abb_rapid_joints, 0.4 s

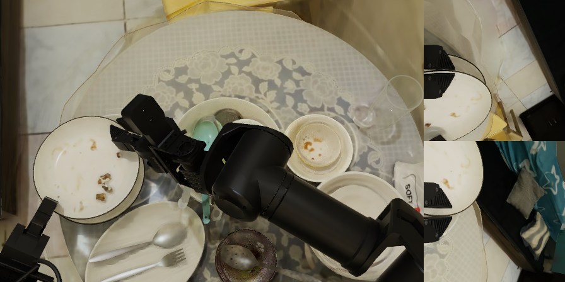R joints -52 -8 71 -81 -60 39 -9, 480 239 95, 34 69 -63, 85 -51 -9, 12. L joints 49 19 17 -145 92 7 50, 315 344 89, 66 11 -75, 71 -42 57, 5. Camera 203 25 954, 30 4 -95, 13 -99 0
T_ROB_R: MoveAbsJ [-52.1,-8.1,71.0,-81.4,-59.9,39.0,-8.7], vmax, fine, tool0;
T_ROB_R: g_MoveTo 12.0;
T_ROB_L: MoveAbsJ [49.5,19.0,16.9,-144.6,91.9,7.2,50.5], vmax, fine, tool0;
T_ROB_L: g_MoveTo 4.5;

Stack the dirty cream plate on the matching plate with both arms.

T_ROB_R: MoveAbsJ [-52.4,-7.8,72.3,-80.3,-59.5,38.4,-8.0], vmax, fine, tool0;
T_ROB_R: g_MoveTo 0.0;
T_ROB_L: MoveAbsJ [50.2,19.5,16.6,-144.2,91.6,6.4,49.2], vmax, fine, tool0;
T_ROB_L: g_MoveTo 0.0;
